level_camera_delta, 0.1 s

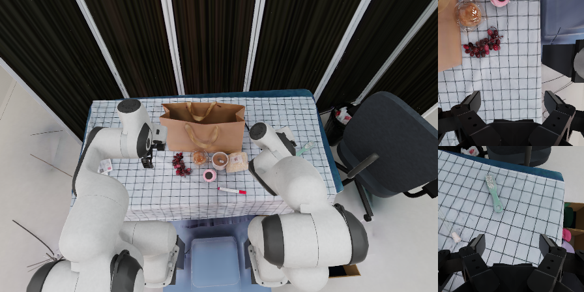R 304 1009 516, 50 85 17, 31 0 -95, 73. L -271 919 452, -1 100 -3, -1 -3 -100, 85. Camera 1227, 0 88 48, 100 0 0

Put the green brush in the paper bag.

R518533515504493487494
